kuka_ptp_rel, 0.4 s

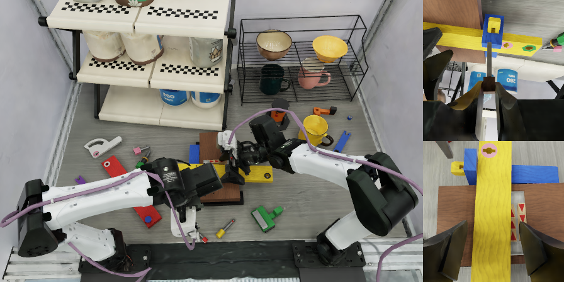R joints 35 86 46 -4 -43 -35, 236 -9 107, 4 87 -49, 100 -3 2, 67. L joints -72 75 65 -67 -21 109, 172 86 179, 39 -8 -92, -3 99 -10, 14. Camera -193 21 953, 53 0 -85, -2 -100 -1

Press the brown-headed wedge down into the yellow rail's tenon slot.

R: PTP_REL {A1 1.15, A2 1.45, A3 -0.15, A4 2.35, A5 0.93, A6 1.24}
R: GRIP(66.8)
L: GRIP(0.0)
